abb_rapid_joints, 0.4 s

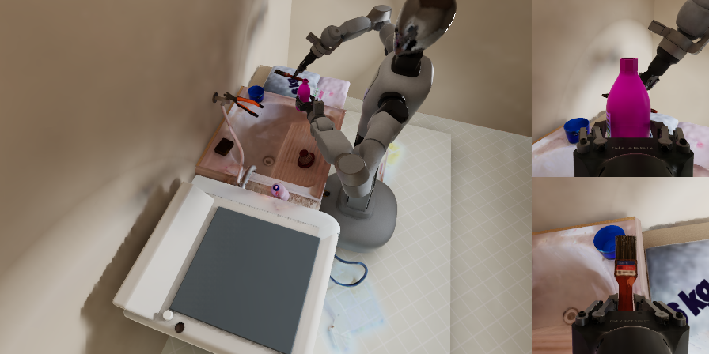R joints 7 21 -44 124 142 -27 65, 487 -214 169, 54 14 -83, -3 -98 -19, 23. L joints 137 10 -74 -137 -73 -6 -1, 379 11 245, 48 -84 -23, -87 -50 -1, 64. Camera 185 1154 1261, 18 -52 -84, -95 -32 0
T_ROB_R: MoveAbsJ [7.0,21.4,-43.8,124.3,142.1,-26.9,65.4], vmax, fine, tool0;
T_ROB_R: g_MoveTo 22.7;
T_ROB_L: MoveAbsJ [137.3,10.2,-73.5,-136.6,-72.7,-5.7,-0.9], vmax, fine, tool0;
T_ROB_L: g_MoveTo 63.7;

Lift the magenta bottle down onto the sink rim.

T_ROB_R: MoveAbsJ [9.7,21.2,-46.8,124.3,142.3,-26.3,64.4], vmax, fine, tool0;
T_ROB_R: g_MoveTo 0.0;
T_ROB_L: MoveAbsJ [148.7,34.3,-70.9,-133.8,-65.9,-18.5,-11.8], vmax, fine, tool0;
T_ROB_L: g_MoveTo 49.8;
